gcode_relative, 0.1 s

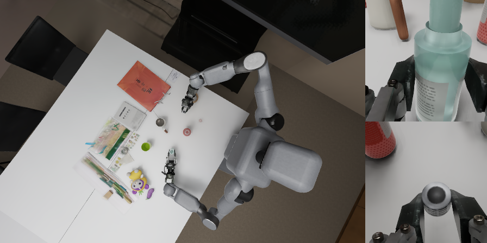R 494 -93 98, -1 67 -74, 100 4 3, 27. L 446 236 61, 39 -90 -21, -92 -40 0, 40. Camera 432 58 1218, 3 -7 -100, -90 -43 0

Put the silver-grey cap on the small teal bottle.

T1 G91 G1 X1.2 Y25.7 Z4.7 A-0.2 B0.3 C2.0 S16.2
T2 G91 G1 X0.0 Y0.0 Z0.0 A0.0 B0.0 C0.0 S31.3
